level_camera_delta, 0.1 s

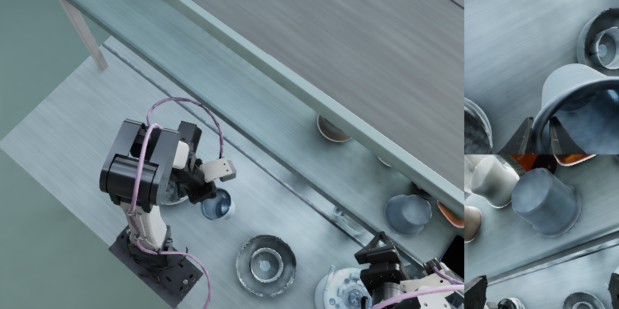R 285 798 65, 32 61 73, 51 54 -67, 88. L -55 1110 254, 40 90 -15, 36 -31 -88, 12. Camera 1305, 0 95 31, 100 0 0

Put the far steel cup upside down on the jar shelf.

R488506496501498515501 L532478483498496485488
